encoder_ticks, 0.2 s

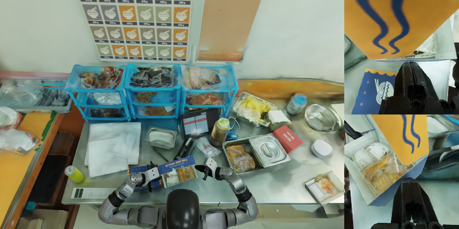R joints -28 -59 -7 -32 63 60 38, 252 -74 125, 32 83 -46, 92 -39 -7, 0. L joints -6 75 28 -48 -60 59 -48, 195 106 107, 29 -71 -65, -95 -31 -8, 0. Camera -124 37 1131, 57 3 -82, 5 -100 1
1735,1372,1972,1678,2765,2732,2478,0,1978,2896,2363,1498,1365,2717,1499,0

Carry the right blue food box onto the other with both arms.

1657,1462,2020,1618,2894,2821,2327,0,2091,2839,2508,1539,1483,2630,1343,0
